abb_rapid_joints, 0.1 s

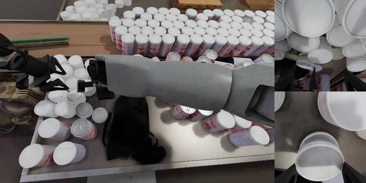R joints -55 -26 91 88 -1 -54 43, 529 34 39, 17 11 -98, 98 8 18, 64. L joints 70 58 -100 -99 -136 -34 -31, 540 185 124, 11 -39 -91, 96 28 0, 75. Camera 259 -60 550, 45 -9 -89, -8 -100 6
T_ROB_R: MoveAbsJ [-55.2,-26.3,90.5,88.1,-0.9,-54.0,43.5], vmax, fine, tool0;
T_ROB_R: g_MoveTo 63.8;
T_ROB_L: MoveAbsJ [69.8,58.2,-99.9,-98.9,-136.5,-33.7,-30.6], vmax, fine, tool0;
T_ROB_L: g_MoveTo 74.6;

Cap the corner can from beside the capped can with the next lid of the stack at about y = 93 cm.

T_ROB_R: MoveAbsJ [-55.3,-26.3,90.6,87.8,-0.9,-53.9,43.7], vmax, fine, tool0;
T_ROB_R: g_MoveTo 60.0;
T_ROB_L: g_MoveTo 74.3;
